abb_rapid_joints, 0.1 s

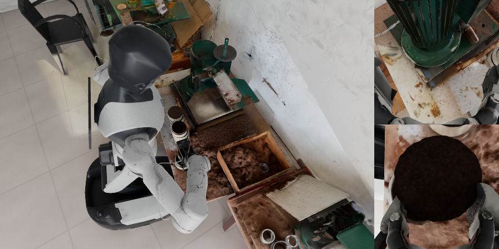R joints 8 -29 -44 -122 -44 -24 16, 223 -106 56, -11 61 -79, 98 17 0, 84. L joints 123 -64 -163 -130 -2 -41 -80, 255 440 306, 74 -33 -58, -40 -91 -1, 120. Camera 111 -649 1317, 11 51 -85, 98 -21 -1
T_ROB_R: MoveAbsJ [8.2,-29.1,-43.5,-122.0,-44.3,-23.7,15.7], vmax, fine, tool0;
T_ROB_R: g_MoveTo 83.9;
T_ROB_L: MoveAbsJ [122.5,-64.5,-162.7,-130.1,-2.5,-40.8,-80.2], vmax, fine, tool0;
T_ROB_L: g_MoveTo 120.2;

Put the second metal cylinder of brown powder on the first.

T_ROB_R: MoveAbsJ [9.9,-27.8,-43.2,-123.7,-43.0,-24.8,17.2], vmax, fine, tool0;
T_ROB_R: g_MoveTo 43.3;
